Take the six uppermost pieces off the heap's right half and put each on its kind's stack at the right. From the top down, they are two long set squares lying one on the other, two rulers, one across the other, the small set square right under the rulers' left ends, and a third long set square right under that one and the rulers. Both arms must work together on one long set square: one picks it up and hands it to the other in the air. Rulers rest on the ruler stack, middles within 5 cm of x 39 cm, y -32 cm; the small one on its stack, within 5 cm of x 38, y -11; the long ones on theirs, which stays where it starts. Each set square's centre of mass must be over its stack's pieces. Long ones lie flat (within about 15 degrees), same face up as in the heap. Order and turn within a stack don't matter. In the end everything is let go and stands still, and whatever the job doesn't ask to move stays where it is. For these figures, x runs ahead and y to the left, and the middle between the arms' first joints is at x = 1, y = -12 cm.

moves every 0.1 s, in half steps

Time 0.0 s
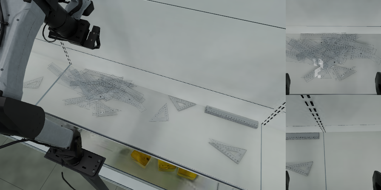C555 R619605309518587545592501461098 L453605375518588545593500463098

R491506504501494502479 L501508502502504499460
R481510506503490501479 L501516502503510497460
R459522512508476503490 L505530502508522493469
R436524519512462504500 L507536502513534489487
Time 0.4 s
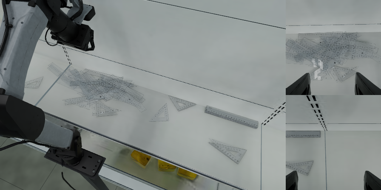C555 R617609310515588546594502465078 L453611376521588544591499460049

R416528522516452507500 L510542498516542485494
R409530525516448507500 L515546500516550485500
R430520519513460506500 L518530497514542486500
R430520519514460507500 L521528498516544485500
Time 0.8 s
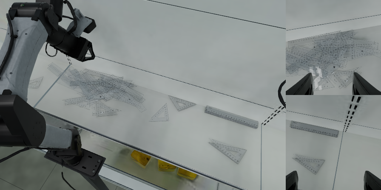C555 R607615312504586551598505484078 L452620376532585542584495446047

R425522523516456507500 L520530501519546484500
R434518518514462507500 L518520497516538487500
R429518517514460507500 L519524499516540487500
R424522519516456509500 L519528505519542484500
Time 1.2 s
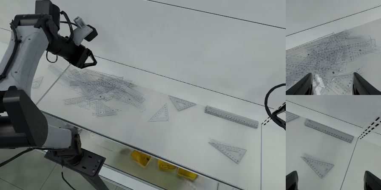C555 R597621316491583556600508504078 L454628377545580539572493431047

R432516514512462508500 L514524503516536485500
R431518515512460508500 L517528504516538485500
R424520519516456509500 L517534506519542484500
R432518514512462508500 L515528505516536485500
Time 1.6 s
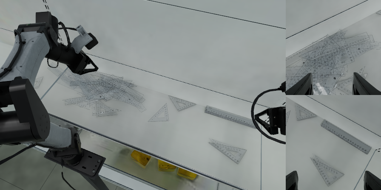C555 R588626319478580556597511523078 L454635377555576534560492420047

R429520511512460508500 L515530505516538485500
R423522518514456509500 L514530507519540484500
R433518511512462508500 L513524506518532484500
R431520510511460511500 L513528506518534484500
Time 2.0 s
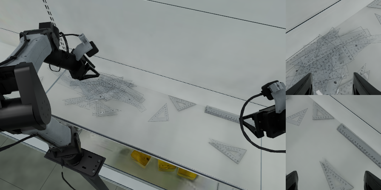C555 R579630321466576555591511540078 L455642377564572526546492411047

R424526515513456510500 L512528508521538483500
R433526511508462510500 L510524509518532484500
R430528508508460510500 L510528509519532484500
R423528513511456511500 L511528511521534483500
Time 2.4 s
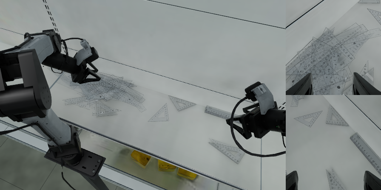C555 R570635324455573552581510557078 L456649378571568518531493405047

R435524509508462510500 L510522509518528484500
R431528506508460510500 L510526509518528484500
R425528511511456511500 L510526513519528484500
R436524506508462510500 L508520514518522484500
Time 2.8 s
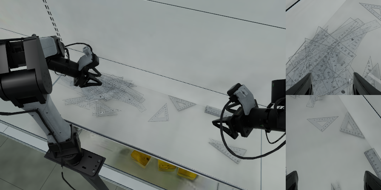C555 R560641327444569545569510572078 L457657378577564509517495402047

R432528503506460510500 L506518521518518486500
R426526508511456513500 L507516528519516488500
R435522504509462512500 L507512528515510490500
R434528501506460510500 L508510536516506492500
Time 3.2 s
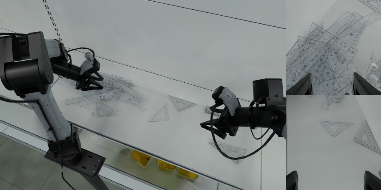C555 R551646329435566536555509583078 L458663379579561505510496401047

R433524505511460511500 L511506539514504492500
R436520506511462511500 L511506534510502492500
R442512506511466511500 L512502530508502493500
R449504507511470511500 L511494528510500492500
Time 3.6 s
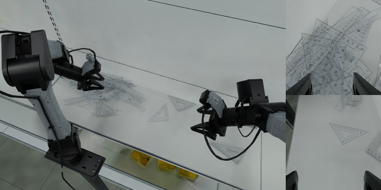C555 R543653330428564526541508591078 L458666382579561506509499400047

R452500510511472511500 L510492526508500493500
R458492512511476511500 L511492523505500491500
R463484515513478510500 L511492522505500491500
R467480515513482510500 L509490522505500491500
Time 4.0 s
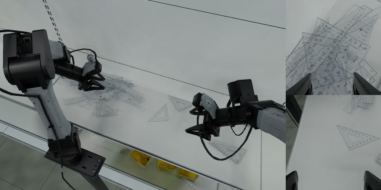C555 R539656330425563520532508594078 L458668382579561506508499400047

R469482514512484508500 L509488522507500491500
R469482514510484509500 L510488524507500491500
R469484514510484509500 L510490524508500493500
R471484514510484509500 L510488524508500493500
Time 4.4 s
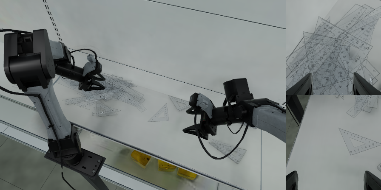C555 R537657330424562517527507596078 L458668383579561506508499400047

R477482511510486509500 L509486522506500493500
R481478512508490510500 L508486520505498491500
R483478511507492508500 L508486520506498493500
R483478511507494508500 L508486520506500493500
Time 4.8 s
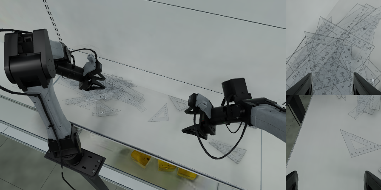C555 R536657331423562516525506597078 L458668384579561507508500400047

R483478511507494508500 L508486516503500492500
R488484507505494507500 L508488514504500494500
R491490504501496504500 L506492509
R496496500 L504494505
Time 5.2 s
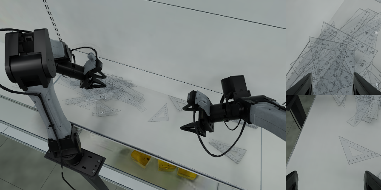C555 R534654332421559516522504597078 L459667385581558507508501400047

L500496504
hold
hold
hold
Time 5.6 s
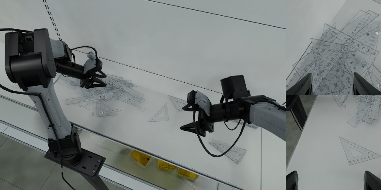C555 R534654332420559516522504598078 L460667386581558508508501400047

hold
hold
L500508500
L500514500
L500516500
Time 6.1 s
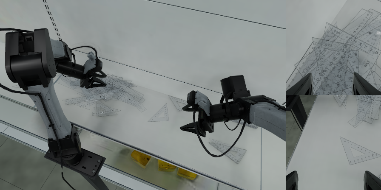C555 R534654332421559515522504598078 L459667386581558508508503400046

L500518496497498499500
L500520496
L503516490
L502518484493498498500
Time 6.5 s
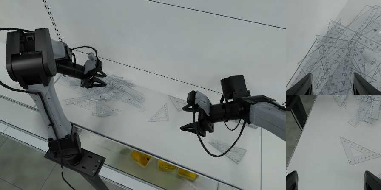C555 R534654332421559515522504598078 L459669388581558510509505401046

L504520483495500498500
L503520481493500498500
L503520481493500498500
L503520481493500498500
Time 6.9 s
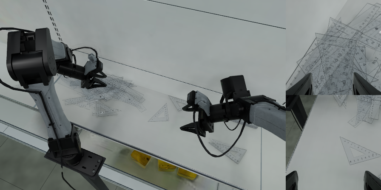C555 R534654332421559515522504598078 L459670388581558510509505401046

L503520481493500498500
L503522481493500498500
L503520481
L503516481
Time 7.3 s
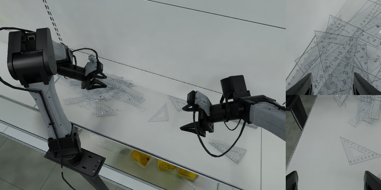C555 R534654332421559515522504598078 L459672388581558510509505401046

L503514481493500498500
L504512483
L504512483
L502512484
L501508487
